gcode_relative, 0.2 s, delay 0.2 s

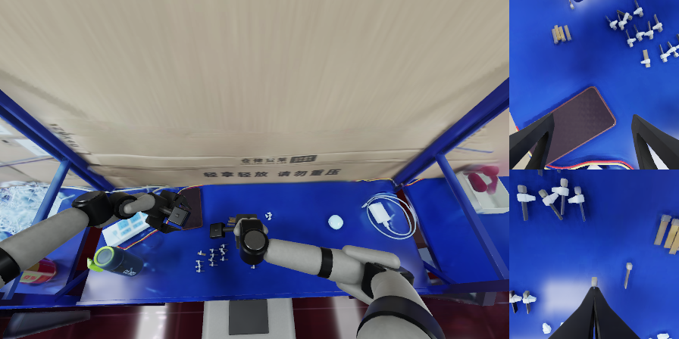R 324 0 41, 0 11 -99, 100 2 0, 0. L 371 188 125, -4 -46 -88, -89 41 -18, 65. Camera 139 -16 800, 51 -3 -86, -3 -100 1

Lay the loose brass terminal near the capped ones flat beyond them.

T1 G91 G1 X-6.5 Y-4.5 Z-1.0 A-0.6 B7.1 C0.5 S0.0
T2 G91 G1 X0.0 Y0.0 Z0.0 A0.0 B0.0 C0.0 S66.6
